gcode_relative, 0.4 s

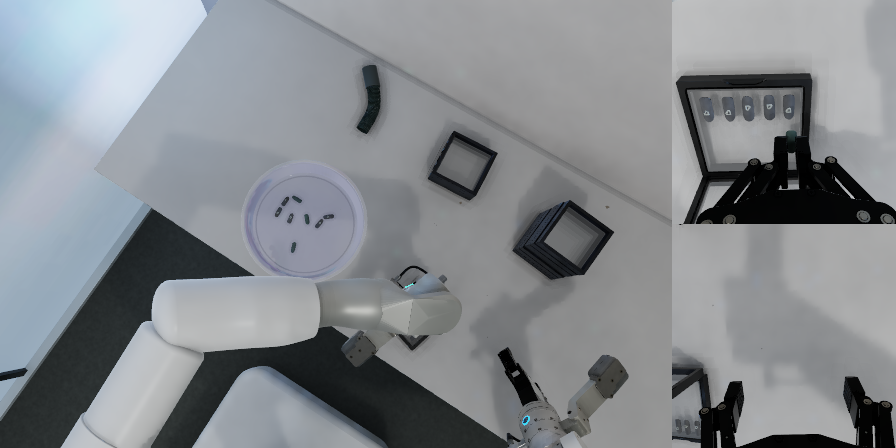R 469 -225 98, 36 12 -93, -30 -92 -24, 72. L 466 -8 31, 0 0 -100, 29 96 0, 6. Camera 397 95 1158, 11 7 -99, 53 -85 0

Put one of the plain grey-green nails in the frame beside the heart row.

T2 G91 G1 X2.8 Y-0.5 Z-4.7 A0.0 B0.0 C0.0 S3.5
